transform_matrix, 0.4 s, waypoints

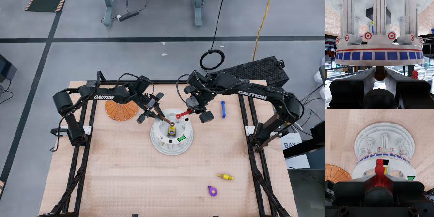R 95 -104 196, -17 43 -89, -90 -43 -4, 13. L 81 29 152, -54 -76 -36, 82 -58 1, 13. Camera -265 1 1040, 41 3 -91, 1 -100 -2
right matrix: 0.400 -0.901 -0.165 0.095 -0.793 -0.431 0.431 -0.104 -0.460 -0.042 -0.887 0.196; gripper: 0.013
left matrix: 0.210 0.817 -0.537 0.081 0.288 -0.577 -0.764 0.029 -0.934 0.006 -0.357 0.152; gripper: 0.013

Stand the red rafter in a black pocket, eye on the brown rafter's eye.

right matrix: 0.389 -0.902 -0.185 0.086 -0.781 -0.430 0.453 -0.094 -0.488 -0.032 -0.872 0.195; gripper: 0.000
left matrix: 0.209 0.816 -0.540 0.082 0.289 -0.579 -0.762 0.029 -0.934 0.003 -0.357 0.152; gripper: 0.000
